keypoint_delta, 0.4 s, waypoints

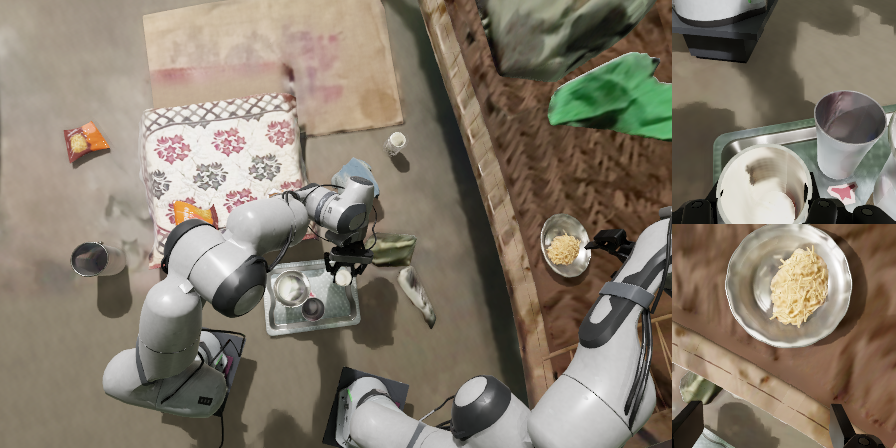R 736 795 38, 0 100 0, 67 0 -74, 85. L 204 1229 -9, -5 64 -77, -100 2 9, 49. Camera 1386, 15 98 14, 99 -15 0

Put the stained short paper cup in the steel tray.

R500500500497500503503500497 L537554411487504512475498495
